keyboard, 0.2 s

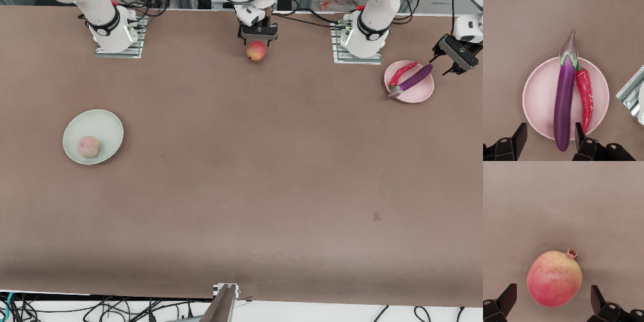R 59 957 819, -3 100 0, -100 -3 5, 89. L 700 865 645, -7 99 9, -63 -11 77, 60. Camera 1034, 0 95 32, 100 0 0

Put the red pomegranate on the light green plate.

R> f11
